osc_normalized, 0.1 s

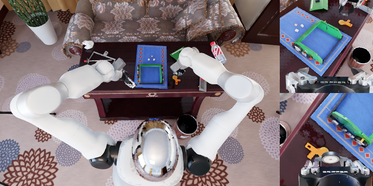R 601 -179 80, 29 3 -96, 73 64 24, 45. L 470 113 160, 36 -45 -82, -79 -61 0, 103. Camera -84 43 1054, 46 2 -89, 6 -100 1

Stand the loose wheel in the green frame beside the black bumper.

[-0.015, 0.034, 0.008, 0.084, 0.054, -0.051, 1.00, 0.000, 0.000, 0.000, 0.000, 0.000, 0.000, -1.00]
